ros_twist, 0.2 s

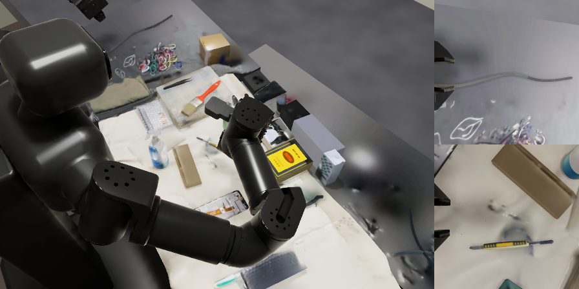R 412 -127 94, -6 18 -98, 95 32 0, 25. L 398 619 184, 38 19 -91, 1 -98 -20, 25. Camera -42 -571 1028, 38 44 -82, 76 -65 0

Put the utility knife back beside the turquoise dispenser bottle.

right_twist: {linear: {x: -0.006, y: -0.066, z: 0.027}, angular: {x: 0.01, y: 0.00, z: -0.01}}
right_gripper: {position: 0.026}
left_twist: {linear: {x: 0.000, y: 0.000, z: 0.000}, angular: {x: 0.00, y: 0.00, z: 0.00}}
left_gripper: {position: 0.026}
